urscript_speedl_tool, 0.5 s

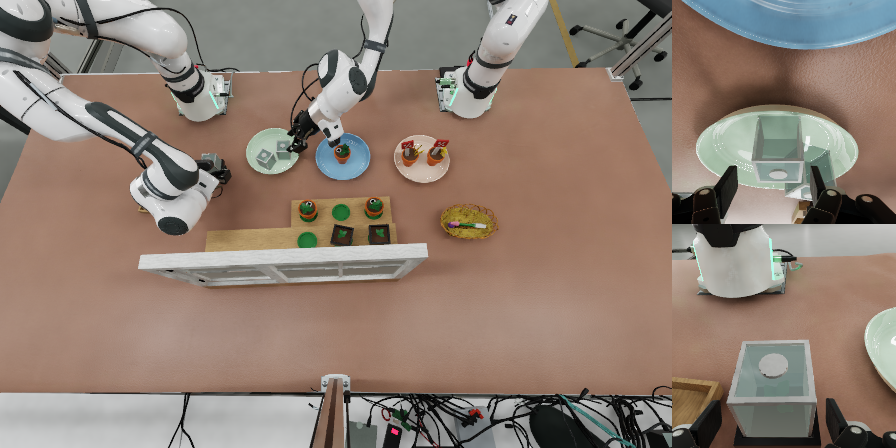R -452 887 526, -6 56 82, 100 1 6, 86. L -179 856 611, -64 77 -1, 1 0 -100, 64. Camera 935, -2 94 33, 100 2 0

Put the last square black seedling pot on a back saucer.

speedl(in_tool([0.000, 0.000, 0.001, -0.01, 0.01, 0.00]), a=5) # right
rq_move(8) # right
speedl(in_tool([0.000, 0.000, 0.000, 0.00, 0.00, 0.00]), a=5) # left
rq_move(71) # left
